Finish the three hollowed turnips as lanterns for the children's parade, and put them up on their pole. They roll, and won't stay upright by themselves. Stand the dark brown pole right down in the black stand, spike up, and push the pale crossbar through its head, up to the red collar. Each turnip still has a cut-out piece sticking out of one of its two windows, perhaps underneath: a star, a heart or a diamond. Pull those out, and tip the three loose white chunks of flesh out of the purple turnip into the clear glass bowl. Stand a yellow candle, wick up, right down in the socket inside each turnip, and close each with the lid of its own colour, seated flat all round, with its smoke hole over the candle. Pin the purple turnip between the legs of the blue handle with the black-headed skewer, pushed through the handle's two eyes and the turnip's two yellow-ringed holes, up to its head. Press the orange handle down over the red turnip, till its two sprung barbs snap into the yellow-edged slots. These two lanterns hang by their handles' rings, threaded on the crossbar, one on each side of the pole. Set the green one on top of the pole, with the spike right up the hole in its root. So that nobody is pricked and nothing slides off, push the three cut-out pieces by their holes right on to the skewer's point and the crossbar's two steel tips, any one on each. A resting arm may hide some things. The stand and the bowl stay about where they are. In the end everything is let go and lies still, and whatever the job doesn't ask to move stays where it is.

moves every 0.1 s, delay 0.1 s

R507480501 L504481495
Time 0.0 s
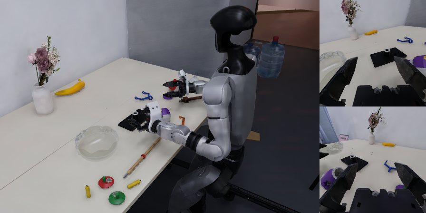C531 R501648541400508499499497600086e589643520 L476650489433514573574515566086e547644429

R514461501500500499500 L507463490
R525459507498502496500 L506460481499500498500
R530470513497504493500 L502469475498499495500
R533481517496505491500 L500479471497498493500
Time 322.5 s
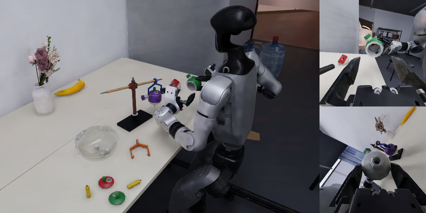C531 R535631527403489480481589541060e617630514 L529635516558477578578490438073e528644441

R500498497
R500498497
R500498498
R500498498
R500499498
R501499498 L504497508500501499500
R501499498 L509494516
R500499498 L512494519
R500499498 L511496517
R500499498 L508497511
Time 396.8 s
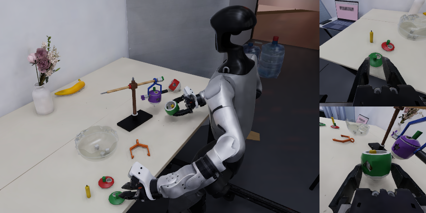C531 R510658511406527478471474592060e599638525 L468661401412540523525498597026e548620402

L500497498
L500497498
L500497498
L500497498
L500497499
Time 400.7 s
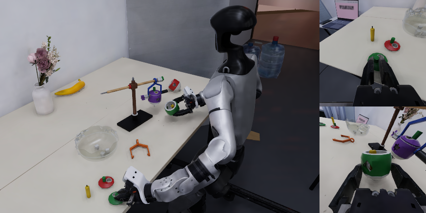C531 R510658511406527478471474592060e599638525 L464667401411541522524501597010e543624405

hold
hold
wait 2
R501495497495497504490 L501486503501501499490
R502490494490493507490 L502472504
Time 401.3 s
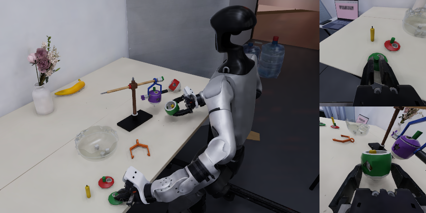C531 R510657510406527477470474592060e599638525 L464666401411541522525501597010e543624404

R502487493486491509490 L506469518506508499490
R502486494485490510490 L506473531511514501490
R501485494485491510490 L510480537513518500491
R501484495484491511490 L513482538512519500490
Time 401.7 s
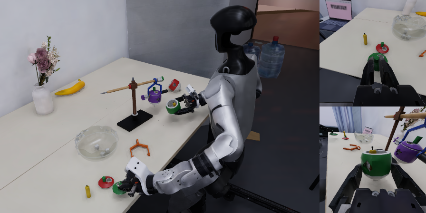C531 R511654508408514464462484591060e599638525 L467659407416542534535495594010e546618401

R501484494484491511490 L514482539511520500490
R502484495484491511490 L515482539511520501490
R502484495485491510490 L515482539511521501490
R502485495485491510490 L516483539510521501491
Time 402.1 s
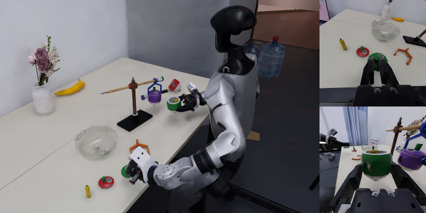C531 R512649505412495453453495588060e596639524 L473654421427536558556483581010e547616400

R501490497490494507490 L516483538509521501491
R500495499494497503490 L517484539509522501490
L517484539508522501490
L518484539508522501490
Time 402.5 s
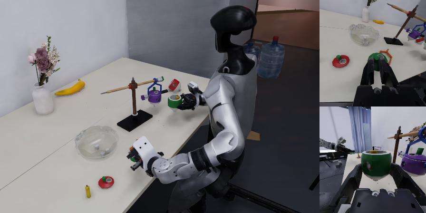C531 R512646504416484448448500585060e594640523 L478649434445529578575476562010e546615400

L519484539507522502491
L519484539506522502490
L513489526504515502490
L513490526503515502490
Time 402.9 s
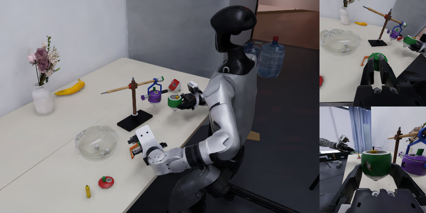C531 R512645504416483448447501585060e594640523 L484644447466522592589474539010e542615400

L515488530504518503491
L512490524503515502490
L513490525502515502491
L515489530502517503490
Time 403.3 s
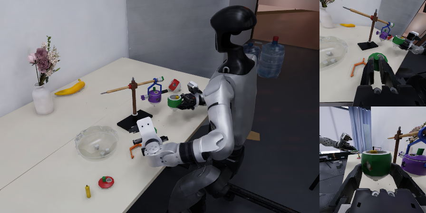C531 R512645504416483448447501585060e594640523 L488641455483518597595476522010e538616401

L513490525502514503491
L514490525502515502490
L516489529501518503490
L513490525501515503491
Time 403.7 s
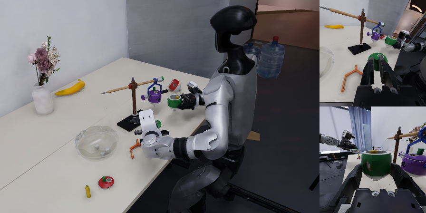C531 R512645504416483448447501585060e594640523 L493638464500517599598479504010e534616402

L515491525501514503491
L517489529500517504490
L514489525500514504491
L515491525499514503491
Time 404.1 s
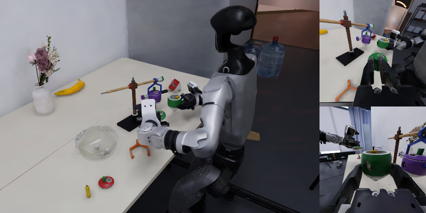C531 R512645504416483448447501585060e594641523 L497634474518517597598484485010e527616405

L516490529499516504490
L513490525500514504491
L515493524498514504491
L517491528497516505491
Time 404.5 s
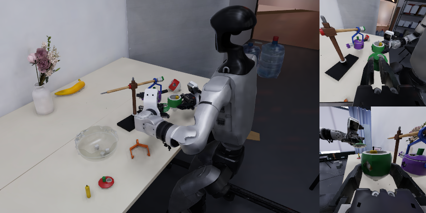C531 R512645504416483448447501585060e594641523 L501631483533519593594489469010e520617409

L514491525498514505491
L515493525497514504491
L516492528496515505491
L514491525497513505491
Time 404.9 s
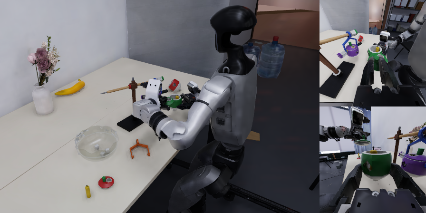C531 R512645504416483448447501585060e594641523 L506628493547524585588494453010e512617415

L514495520496511504491
L513495519496510504490
L512492520497511505490
L509494516497509504490
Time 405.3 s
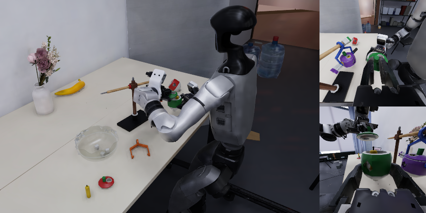C531 R512645504416483448447501585060e594641523 L510625501557531576581497441010e505617424

L505496511498506503490
L504498509499504503490
L504499509500504502490
L504499509500504503490
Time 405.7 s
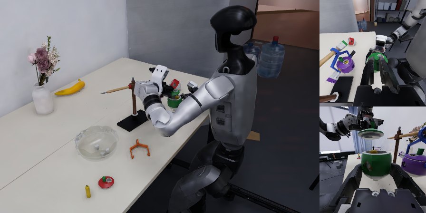C531 R512645504416483448447501585060e594641523 L513626504561535571576497436010e502617430

L503499509500503503490
L503500508500503503490
L503499509500504503490
L502498507501503502490
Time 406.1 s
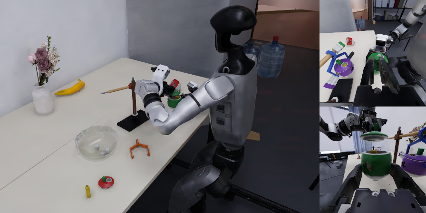C531 R512645504416483448447501585060e594641523 L514627507563537568574498433010e501617432

L501496504
L501495502
L501494502
L501494502
L501494502
L501494502
L501494502
L501494502
